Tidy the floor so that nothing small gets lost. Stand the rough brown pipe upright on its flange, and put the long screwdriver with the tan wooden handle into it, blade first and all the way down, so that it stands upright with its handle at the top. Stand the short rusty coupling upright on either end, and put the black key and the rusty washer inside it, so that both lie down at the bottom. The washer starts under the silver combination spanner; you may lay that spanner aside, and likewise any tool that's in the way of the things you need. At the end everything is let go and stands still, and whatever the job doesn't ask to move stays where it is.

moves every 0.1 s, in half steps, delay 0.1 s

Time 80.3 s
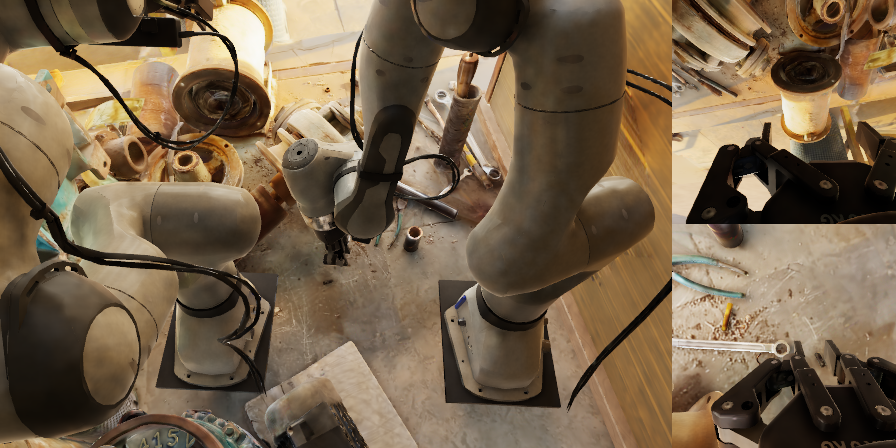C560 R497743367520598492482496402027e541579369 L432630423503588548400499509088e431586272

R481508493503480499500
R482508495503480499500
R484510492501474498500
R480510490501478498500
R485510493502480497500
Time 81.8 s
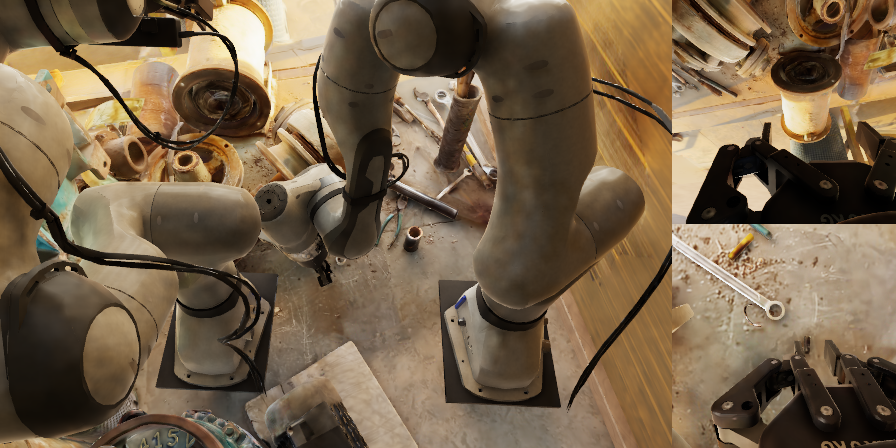C560 R489749362524597507530500405027e528585368 L432630423503588548400499509088e431586272

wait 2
R503530499
R504552498498502499500
R500552496
R497538498
R499524502
R502522497
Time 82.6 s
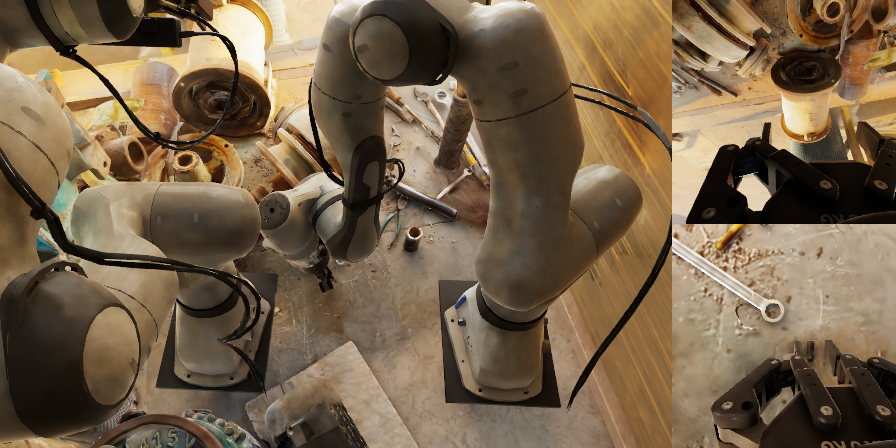C560 R490758362525597506529499404027e524592372 L432630423503588548400499509088e431586272

R499518497
R499510502
R501506498502500501472
R498506499502500501472
R498502499500500500474
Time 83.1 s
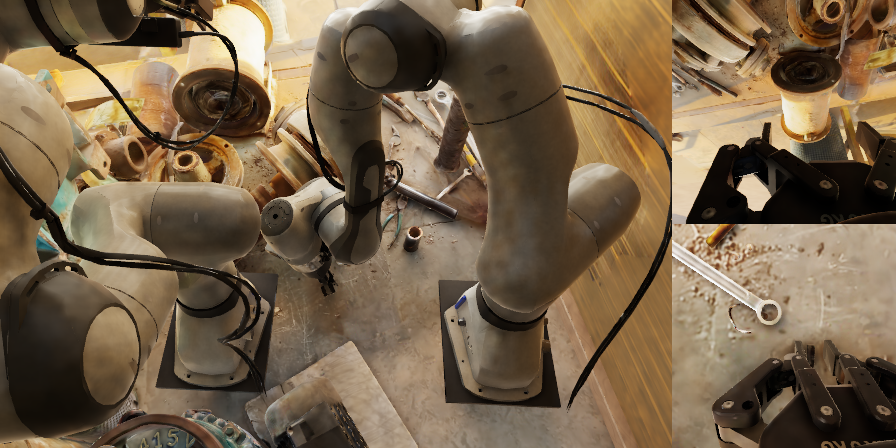C560 R490761362524597507529499404021e522595372 L432630423503588548400499509088e431586272

R498500499500500500483
R500500500500500500492
R500500500500502500493
R500500500500502500493
hold
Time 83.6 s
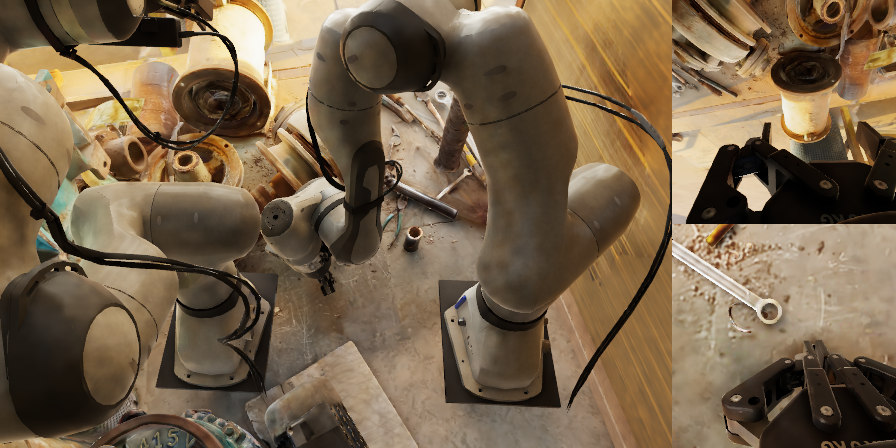C560 R490761362524597507529499404007e522594372 L432630423503588548400499509088e431586272

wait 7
R494478498
R488458497
R492462497
R504484498
R507506497
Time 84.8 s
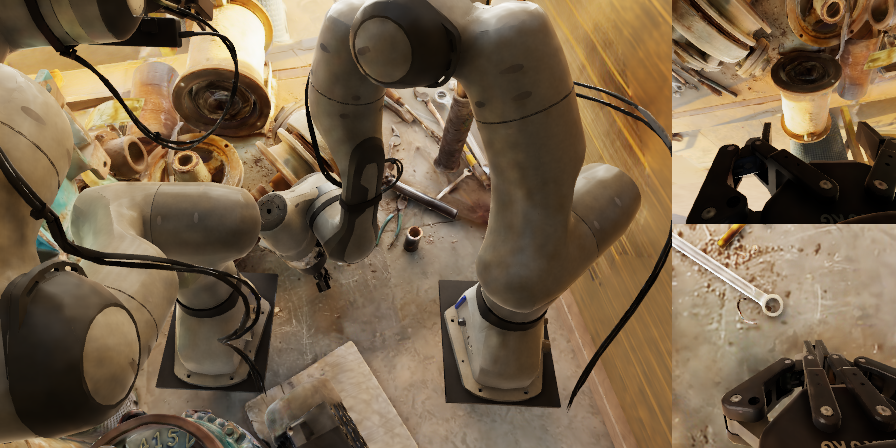C560 R488756361524597507529500404007e524590369 L432630423503588548400499509088e431586272

R502504501
R498498503
hold
hold
R502488501502498497493
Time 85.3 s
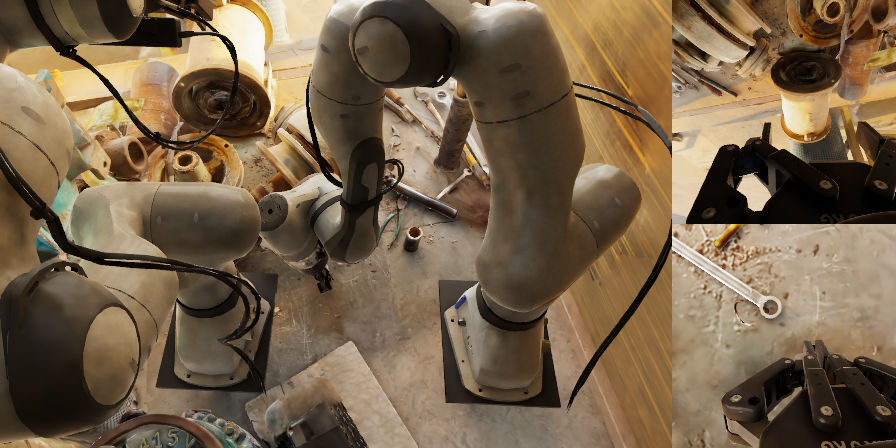C560 R489756361524597507529499404007e524590370 L432630423503588548400499509088e431586272

R503478502503498492493
R528472516503500488493
R554476527502500485493
R555486526501500487493
R551488523502500489493
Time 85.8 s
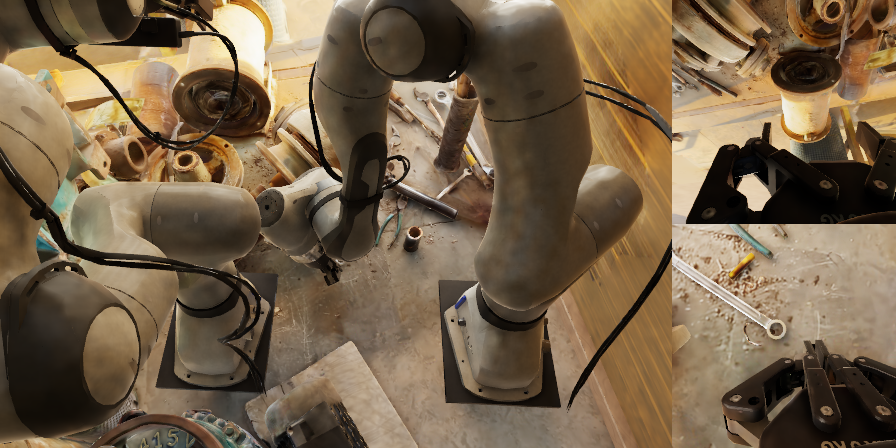C560 R496751365532594509530499404007e527586368 L432630423503588548400499509088e431586272

R553486525504498486493
R566482530504498486493
R544486521502500489493
R544484521502500489493
R551478523505500484493
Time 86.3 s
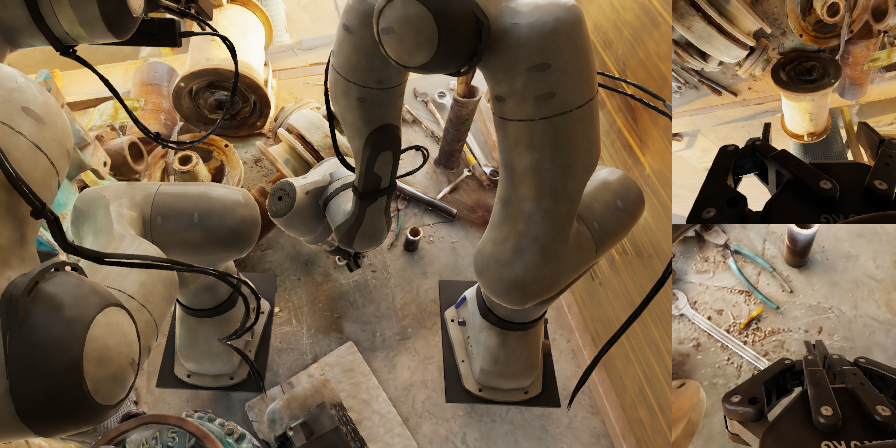C560 R509748371542590512530499405007e531583367 L432630423503588548400499509088e431586272

R564472529506500483493
R543480518503500488493
R538480515504498486493
R538476515506498483493
R540472516506498483493
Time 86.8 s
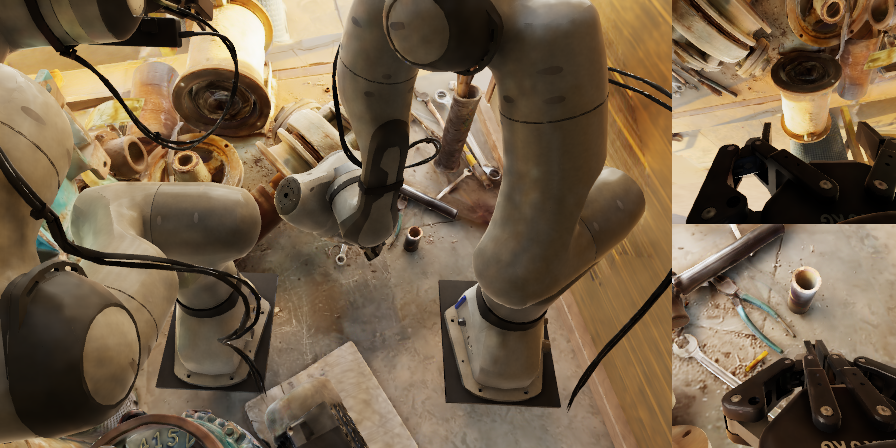C560 R521743377554583517531499405007e533580365 L432630423503588548400499509088e431586272

R530478512503500488493
R526486512504500491493
R515492507503500492493
R512494503503500492493
R512496503503500492493
